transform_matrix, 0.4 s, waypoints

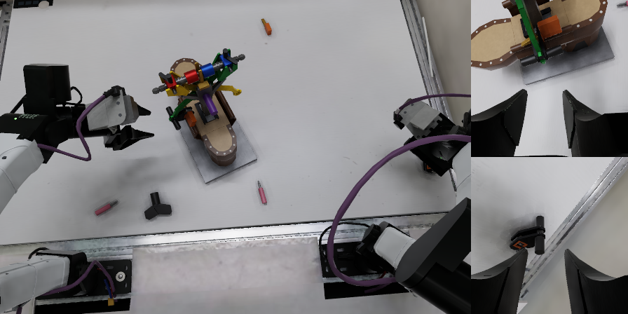R 211 -493 59, 43 -18 -89, 59 -68 42, 44. L 291 139 147, 21 -87 -45, -97 -13 -21, 44. Camera -30 -28 804, 33 -1 -94, -7 -100 -1
right matrix: 0.683 0.593 0.426 0.211 0.706 -0.685 -0.180 -0.493 0.185 0.424 -0.887 0.059; gripper: 0.044
left matrix: -0.129 -0.969 0.212 0.291 -0.481 -0.125 -0.868 0.139 0.867 -0.214 -0.450 0.147; gripper: 0.044

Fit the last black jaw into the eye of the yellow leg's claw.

right matrix: 0.670 0.611 0.422 0.213 0.713 -0.687 -0.136 -0.488 0.207 0.392 -0.896 0.049; gripper: 0.045
left matrix: -0.128 -0.970 0.205 0.291 -0.475 -0.122 -0.871 0.138 0.870 -0.209 -0.446 0.148
